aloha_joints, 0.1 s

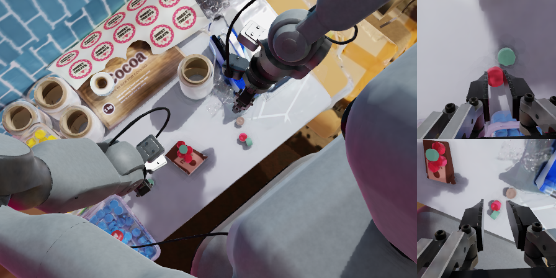R joints -4 46 -88 101 115 -15 28, 268 -76 133, 0 31 -95, 30 -91 -30, 26. L joints -9 -70 124 -83 -63 20 -3, 289 201 37, 1 2 -100, -100 2 -1, 15. Camera 101 143 1280, 13 -10 -99, -62 -78 0
[-0.159, -1.217, 2.168, -1.448, -1.104, 0.353, -0.046, 0.15, -0.071, 0.794, -1.527, 1.768, 2.004, -0.263, 0.485, 0.26]

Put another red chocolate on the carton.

[-0.154, -1.219, 2.062, -1.534, -1.260, 0.454, -0.148, 0.09, -0.071, 0.794, -1.527, 1.768, 2.004, -0.263, 0.485, 0.27]
